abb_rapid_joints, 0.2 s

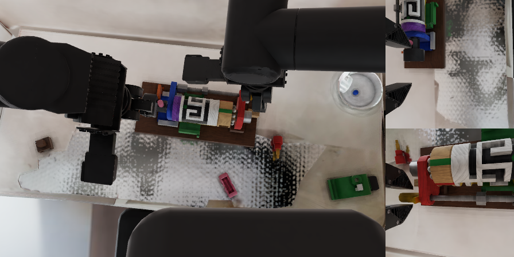R joints -88 -15 107 -98 -74 84 4, 386 -86 71, 6 -21 -98, 100 -4 7, 25. L joints 62 128 38 -137 -30 -2 -56, 314 171 140, 18 -1 -98, 3 100 0, 58. Camera 135 36 855, 21 2 -98, 9 -100 0
T_ROB_R: MoveAbsJ [-88.2,-15.0,106.7,-98.3,-73.5,83.8,3.7], vmax, fine, tool0;
T_ROB_R: g_MoveTo 25.4;
T_ROB_L: MoveAbsJ [62.3,128.0,38.4,-136.5,-30.2,-2.3,-56.4], vmax, fine, tool0;
T_ROB_L: g_MoveTo 57.5;

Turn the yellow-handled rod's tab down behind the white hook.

T_ROB_R: MoveAbsJ [-81.9,-19.5,100.9,-102.6,-88.3,86.5,-24.7], vmax, fine, tool0;
T_ROB_R: g_MoveTo 25.3;
T_ROB_L: g_MoveTo 58.3;
